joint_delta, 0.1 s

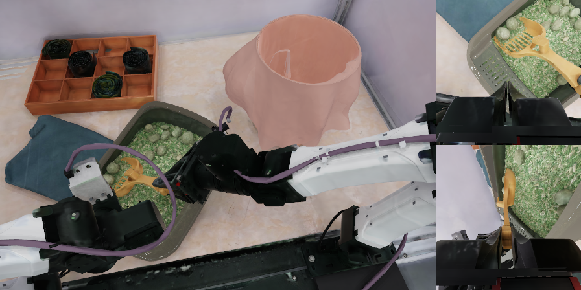R joints 63 80 38 10 9 95, 177 62 139, 51 68 -52, -33 -41 -85, 16. L joints -76 63 38 -60 -48 -89, 140 171 97, 73 12 -68, 22 -97 7, 0. Camera -113 4 716, 52 -10 -85, -19 -98 0

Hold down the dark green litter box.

R510525405694518486484 L498525471508539495500
